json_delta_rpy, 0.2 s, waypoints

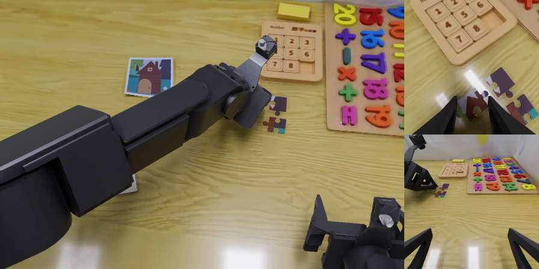R 387 -223 78, 93 1 -36, 0 -100 -3, 100. L 603 -74 13, 48 -37 -80, -61 -79 0, 40. Camera 108 -27 760, 49 4 -87, 8 -100 0

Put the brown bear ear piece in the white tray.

{"right": {"position": {"x": 0.3, "y": 0.1, "z": 0.2}}, "left": {"position": {"x": 6.9, "y": -3.3, "z": 16.6}, "rotation": {"roll": 0.6, "pitch": 1.3, "yaw": 0.0}, "grip": 0.36}}
